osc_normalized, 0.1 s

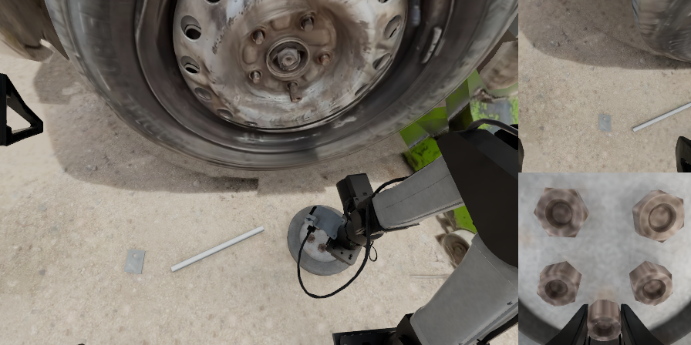R 220 -223 35, 6 4 -100, 80 -61 2, 21. L 275 289 454, 48 -2 -88, -2 -100 1, 98. Camera 55 7 699, 50 -7 -86, -8 -100 4

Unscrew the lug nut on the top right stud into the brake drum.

[-0.002, -0.002, 0.003, 0.000, 0.000, 0.000, 1.00, 0.000, 0.000, 0.000, 0.000, 0.000, 0.000, -1.00]
